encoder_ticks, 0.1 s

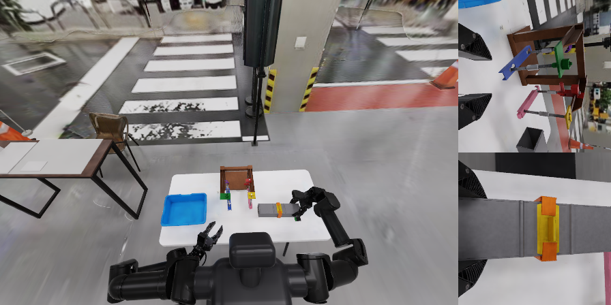R joints -20 -53 17 -90 11 11 88, 428 -351 163, -1 41 -91, 100 -3 -2, 72. L joints 0 79 -64 -133 38 -18 35, 325 144 206, 81 -47 -34, -50 -87 0, 44. Camera -84 47 1376, 65 1 -76, -2 -100 -3
1824,1444,2238,1029,2168,2171,3049,72,2052,2947,1323,539,2483,1846,2447,44

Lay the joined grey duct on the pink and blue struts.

1707,1491,2286,1174,2180,2094,3085,32,2052,2947,1323,539,2483,1846,2447,44
